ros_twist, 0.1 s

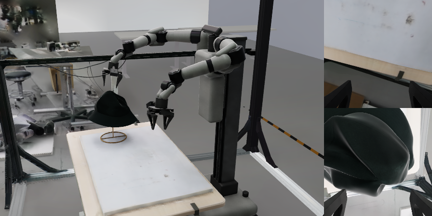R 561 -141 354, 21 4 -98, 97 -14 21, 68. L 443 372 282, 17 17 -97, -97 -16 -19, 61. Camera 906 1706 891, -32 -88 -34, -94 34 0

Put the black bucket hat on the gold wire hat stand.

right_twist: {linear: {x: -0.030, y: -0.005, z: 0.117}, angular: {x: 0.00, y: 0.00, z: 0.00}}
right_gripper: {position: 0.070}
left_twist: {linear: {x: 0.000, y: 0.000, z: 0.000}, angular: {x: 0.00, y: 0.00, z: 0.00}}
left_gripper: {position: 0.062}
